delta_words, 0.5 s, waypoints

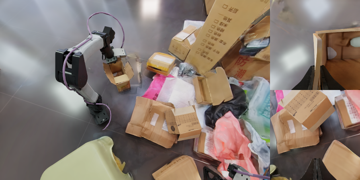R 253 518 -70, 4 79 61, 79 35 -50, 0. L -140 675 534, 15 97 18, 28 14 -95, 7. Camera 810, 0 90 43, 100 0 0

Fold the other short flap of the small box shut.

R tipaway 0 L up 26 near 3 tipaway 3 ccw 1 tipleft 1 open 16
